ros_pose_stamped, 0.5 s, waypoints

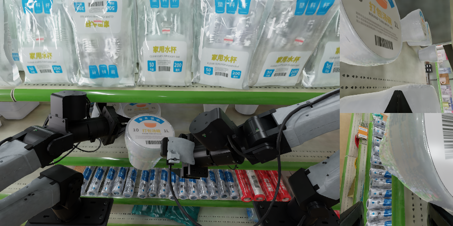R 93 25 116, 41 66 -62, 84 -1 54, 62. L 197 165 163, 67 -66 -33, -2 -46 89, 0. Camera -251 32 512, 82 2 -57, 2 -100 0
right_pose: {position: {x: 0.0931, y: 0.0250, z: 0.1165}, orientation: {x: -0.565, y: -0.702, z: -0.430, w: 0.053}}
right_gripper: {position: 0.0619}
left_pose: {position: {x: 0.1972, y: 0.1648, z: 0.1628}, orientation: {x: 0.795, y: 0.179, z: 0.313, w: 0.487}}
left_gripper: {position: 0.0000}

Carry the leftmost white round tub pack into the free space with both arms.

right_pose: {position: {x: 0.1015, y: 0.0028, z: 0.1337}, orientation: {x: -0.561, y: -0.695, z: -0.447, w: 0.056}}
right_gripper: {position: 0.0620}
left_pose: {position: {x: 0.1970, y: 0.1213, z: 0.1627}, orientation: {x: 0.791, y: 0.179, z: 0.288, w: 0.509}}
